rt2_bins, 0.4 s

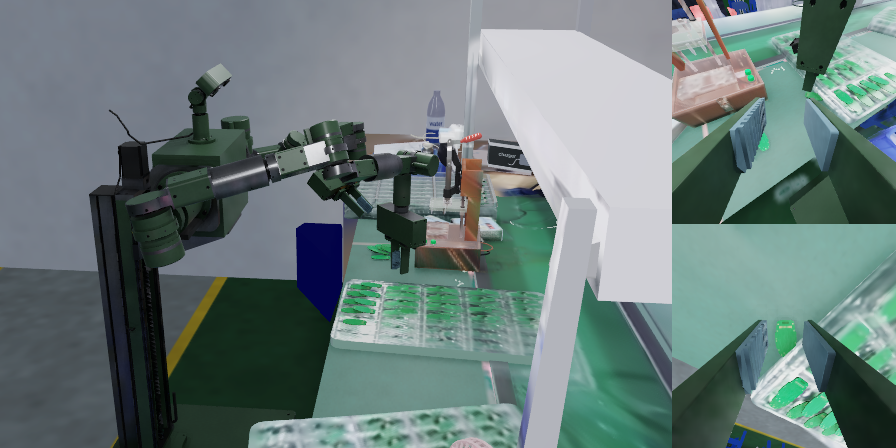R 496 27 53, 0 0 -100, 61 -79 0, 31. L 391 163 158, 70 -41 -58, -51 -86 -1, 34. Camera 519 -1774 824, -10 93 -34, 99 10 0

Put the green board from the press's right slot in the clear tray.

0 127 128 126 128 129 130 166 128 128 128 128 128 128 153
